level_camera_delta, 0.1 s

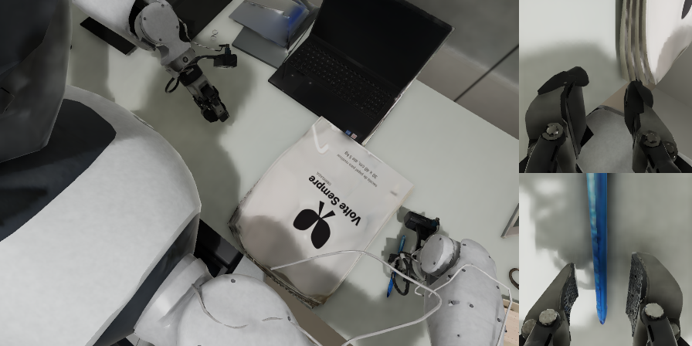R 366 829 12, 0 100 0, 92 0 -38, 37. L -97 701 382, 51 71 -48, 53 -70 -48, 25. Camera 843, 0 95 31, 100 0 0

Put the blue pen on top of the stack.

R499501499500500500502 L480483518509500509501
